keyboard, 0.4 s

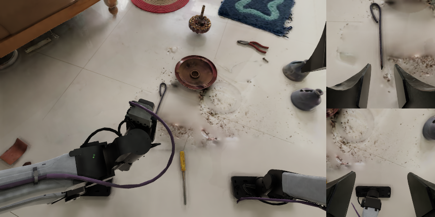R 380 275 228, 0 88 47, 100 1 -1, 87. L -57 480 170, 31 41 86, 94 2 -35, 38. Camera 580, -1 91 41, 100 1 0

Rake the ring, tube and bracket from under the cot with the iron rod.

L> d4 f48 w11 k2 e2 j3 x1
